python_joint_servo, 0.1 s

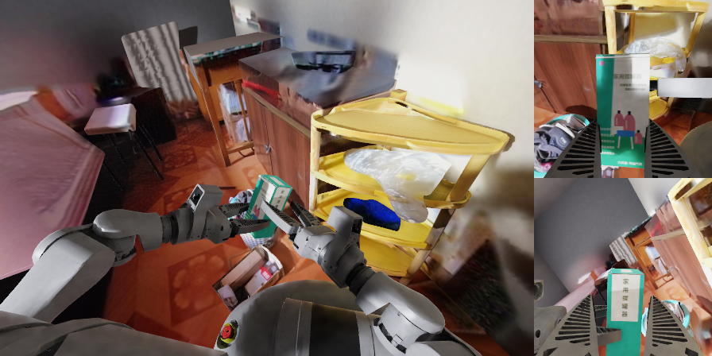R joints -85 0 -20 -134 18 -28 21, 408 142 567, 69 72 -5, 59 -60 -55, 94. L joints 97 39 -36 -145 -36 43 -32, 407 215 520, 66 -53 -54, -62 -78 0, 75. Base. Head 14 41. Camera 30 38 992, 73 25 -64, 22 -97 -12
right.servo_j([-1.487, 0.007, -0.355, -2.338, 0.315, -0.494, 0.365])
right.gripper.move(0.094)
left.servo_j([1.688, 0.679, -0.627, -2.527, -0.624, 0.745, -0.561])
left.gripper.move(0.075)
base.move(0.000, 0.000, 0.000)
head.move(0.251, 0.712)

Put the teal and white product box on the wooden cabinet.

right.servo_j([-1.432, 0.041, -0.381, -2.288, 0.306, -0.507, 0.339])
right.gripper.move(0.096)
left.gripper.move(0.050)
